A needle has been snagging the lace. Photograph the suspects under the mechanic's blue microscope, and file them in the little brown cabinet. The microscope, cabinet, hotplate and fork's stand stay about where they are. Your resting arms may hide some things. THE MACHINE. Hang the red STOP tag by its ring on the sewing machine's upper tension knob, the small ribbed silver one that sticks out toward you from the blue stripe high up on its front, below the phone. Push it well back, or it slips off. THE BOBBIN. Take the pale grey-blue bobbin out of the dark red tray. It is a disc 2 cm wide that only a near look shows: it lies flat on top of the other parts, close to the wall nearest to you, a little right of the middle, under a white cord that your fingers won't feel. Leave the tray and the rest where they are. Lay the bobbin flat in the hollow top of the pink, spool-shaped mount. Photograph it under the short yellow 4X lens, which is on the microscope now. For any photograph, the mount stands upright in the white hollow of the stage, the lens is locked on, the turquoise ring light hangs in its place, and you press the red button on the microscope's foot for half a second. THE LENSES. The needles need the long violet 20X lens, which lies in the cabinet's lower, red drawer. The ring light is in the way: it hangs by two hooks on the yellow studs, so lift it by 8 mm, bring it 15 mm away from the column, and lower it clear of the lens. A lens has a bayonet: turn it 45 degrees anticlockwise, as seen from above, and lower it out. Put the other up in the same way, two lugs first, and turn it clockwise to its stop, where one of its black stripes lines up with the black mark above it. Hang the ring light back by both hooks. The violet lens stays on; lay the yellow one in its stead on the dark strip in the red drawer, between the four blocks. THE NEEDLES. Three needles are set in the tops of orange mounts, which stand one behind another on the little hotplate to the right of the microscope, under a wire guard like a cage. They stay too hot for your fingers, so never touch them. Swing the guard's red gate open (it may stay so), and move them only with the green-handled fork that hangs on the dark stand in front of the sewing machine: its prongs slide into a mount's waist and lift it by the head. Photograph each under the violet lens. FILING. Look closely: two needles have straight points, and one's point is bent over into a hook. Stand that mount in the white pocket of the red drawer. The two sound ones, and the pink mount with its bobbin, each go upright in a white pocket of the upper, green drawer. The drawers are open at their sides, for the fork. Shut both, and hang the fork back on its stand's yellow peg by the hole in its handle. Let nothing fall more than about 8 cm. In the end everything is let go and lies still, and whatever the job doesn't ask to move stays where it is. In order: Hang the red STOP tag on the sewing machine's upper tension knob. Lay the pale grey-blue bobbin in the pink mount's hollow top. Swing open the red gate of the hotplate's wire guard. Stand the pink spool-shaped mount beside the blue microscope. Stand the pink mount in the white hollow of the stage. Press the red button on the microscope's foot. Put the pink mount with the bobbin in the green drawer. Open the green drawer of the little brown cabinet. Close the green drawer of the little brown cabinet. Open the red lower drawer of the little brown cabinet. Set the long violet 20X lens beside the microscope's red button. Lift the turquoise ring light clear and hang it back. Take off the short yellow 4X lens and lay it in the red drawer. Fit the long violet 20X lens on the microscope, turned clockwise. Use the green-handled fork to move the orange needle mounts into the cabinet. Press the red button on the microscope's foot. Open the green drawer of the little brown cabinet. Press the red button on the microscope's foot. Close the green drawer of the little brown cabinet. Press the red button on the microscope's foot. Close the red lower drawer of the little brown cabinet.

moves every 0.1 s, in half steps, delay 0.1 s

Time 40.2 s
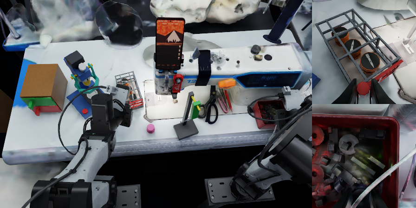C562 R609696342497592539600499510020 L475684352522556580596499473014

hold
hold
hold
hold
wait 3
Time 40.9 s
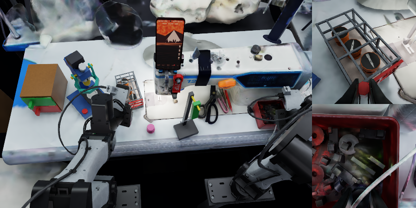C562 R609696342497592539600499510020 L474684352522556580596499473012

hold
L502502490
L505506478498500500500
L512506465
L518508457
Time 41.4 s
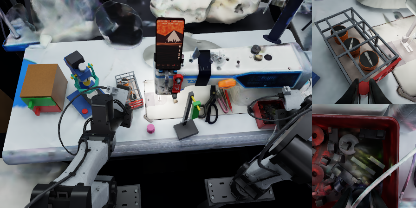C562 R609696342497592539600499510020 L475683350522556580596500473012

L526508459502500498500
L532512463502500498500
L539512470502502496500
L549508476504504496500
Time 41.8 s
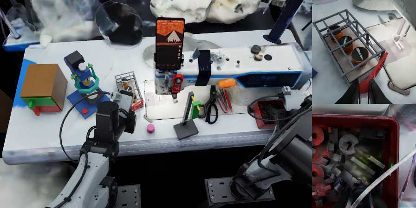C562 R609696342497592539600499510020 L478682346521553582597502474012

L561494487508508492500
L568482497512510491500
L572482505513510489500
L564484511513506489500
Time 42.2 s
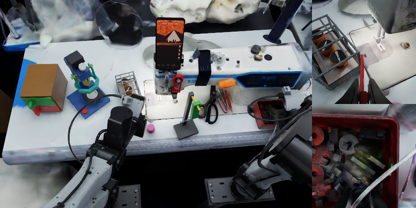C562 R609696342497592539600499510020 L488681343526550582595502469012

L559492515508506490500
L557500515506508490500
L543510512500508494500
L532520506496506498500
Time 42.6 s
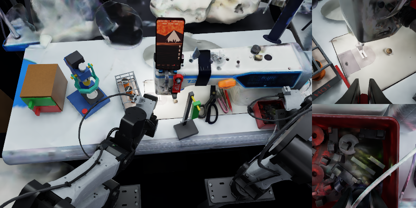C562 R609696342497592539600499510020 L498682344532549581593501463012

L520512503
L516502503
L510500500502502496523
L510500500500502496523
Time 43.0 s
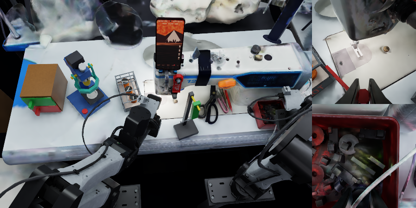C562 R609696342497592539600499510020 L499684345532550580593501462016

L510500500500502496513
L508500500
L506498500
L504496500
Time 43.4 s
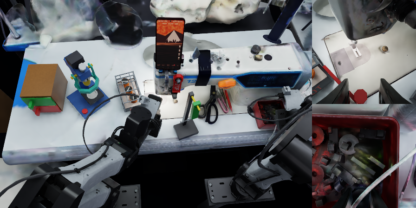C562 R609696342497592539600499510020 L500684345532550580593501462034

hold
hold
hold
hold
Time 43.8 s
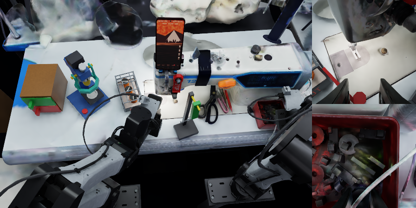C562 R609696342497592539600499510020 L500683345533549580593500462034

hold
R498480496498500502500 L489514479488500507500
R496460492 L476526461475500515500
R493446484498498506500 L463506442471504517500
R491434480500498504500 L455484432469506517500
R480426465498498510500 L433466429469504511500
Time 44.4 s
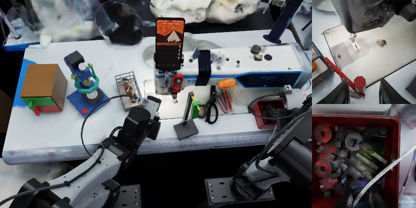C562 R609692341495593537600501510020 L498682341533554577592500461034

R466420448493500514500 L411468428467502510500
R433414439495502512500 L387484435465496510500
R401410433498502510500 L383494440466498508500
R367424428500506508500 L376498452470492509500
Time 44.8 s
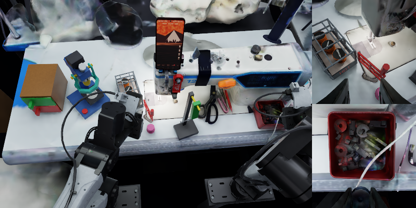C562 R604678334496593537600501508020 L479668336525558577596497471034

R349444427500510508500 L378494460474490509500
R351456429500514508500 L387488469480488509500
R367454434502518504500 L393484479484486509500
R396458449504522502500 L427490482486492505500
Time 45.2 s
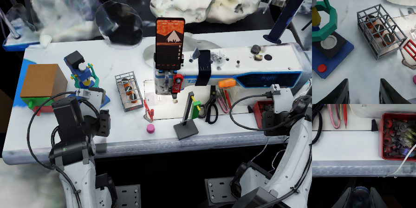C562 R579667325496590544599499511020 L454664333508567574600500490034

R420464458506524500500 L453494486490498504500
R443468471506528500500 L487498487494506500500
R457464484510530500500 L501502488496508500500
R462460494516530503500 L506502490496506500500
